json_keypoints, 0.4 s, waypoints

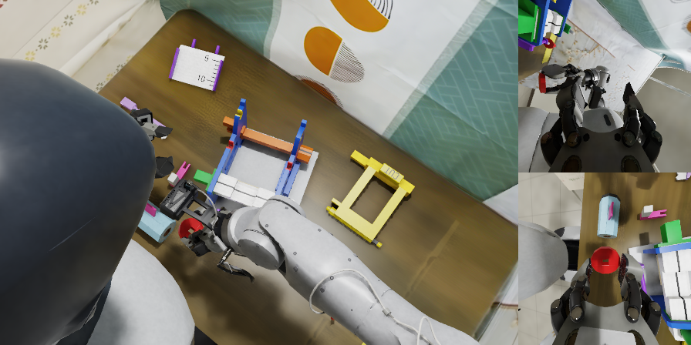R 230 29 128, -20 62 -76, 97 4 -22, 49. L 316 136 226, 37 -93 9, 54 29 79, 67. Camera 113 -203 1105, 28 19 -94, 55 -83 0
{"right": {"points": [253.6, -45.4, 219.5, 196.3, 27.7, 136.0, 263.6, 30.5, 120.9]}, "left": {"points": [271.8, 247.5, 214.9, 339.2, 149.0, 260.3, 292.4, 123.7, 191.1]}}

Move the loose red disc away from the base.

{"right": {"points": [288.6, -71.5, 242.9, 251.0, 30.3, 190.0, 275.2, 30.9, 180.5]}, "left": {"points": [224.8, 202.8, 251.5, 296.2, 106.0, 294.8, 250.7, 80.7, 223.8]}}
